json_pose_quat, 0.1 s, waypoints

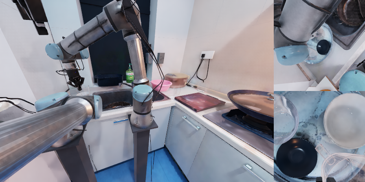R 332 224 357, 9 -9 -99, 76 -64 12, 8. L -20 169 695, 52 24 -82, -58 -61 -54, 87. Camera -425 -63 607, 89 -25 -38, -26 -97 1
{"right": {"position": [0.332, 0.224, 0.357], "rotation": [0.059, 0.905, 0.421, 0.020], "gripper": 0.008}, "left": {"position": [-0.020, 0.169, 0.695], "rotation": [0.222, -0.876, 0.380, -0.200], "gripper": 0.087}}

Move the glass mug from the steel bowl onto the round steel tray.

{"right": {"position": [0.334, 0.223, 0.317], "rotation": [0.063, 0.907, 0.416, 0.020], "gripper": 0.000}, "left": {"position": [-0.019, 0.169, 0.696], "rotation": [0.220, -0.876, 0.381, -0.199], "gripper": 0.088}}
